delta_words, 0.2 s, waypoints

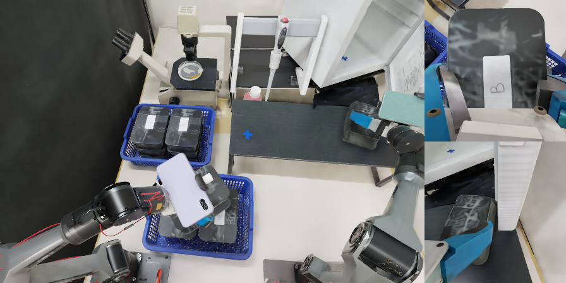R 519 668 497, 27 57 78, 94 0 -33, 109. L -44 694 253, 50 79 34, 56 1 -83, 121. Camera 915, 0 85 53, 100 0 0

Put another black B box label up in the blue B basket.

R right 9 down 13 away 14 cw 2 tipleft 1 open 1 L down 13 tipnear 1 tipleft 2 close 19
